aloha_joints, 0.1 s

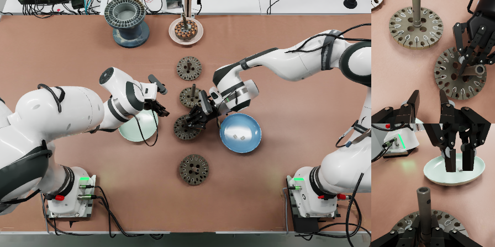R joints -5 52 57 -125 86 164 -150, 265 19 57, -27 82 -51, 96 23 -15, 18. L joints 64 -18 -118 -144 -87 150 73, 311 118 101, 2 -48 -88, -78 -55 29, 33. Camera -93 25 1043, 34 0 -94, 0 -100 0
[1.117, -0.319, -2.052, -2.507, -1.518, 2.618, 1.272, 0.37, -0.081, 0.907, 0.997, -2.185, 1.499, 2.862, -2.613, 0.20]

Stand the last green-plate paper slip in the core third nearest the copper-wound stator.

[1.141, -0.264, -1.937, -2.485, -1.081, 2.406, 1.089, 0.36, -0.077, 0.914, 0.994, -2.181, 1.505, 2.867, -2.618, 0.00]
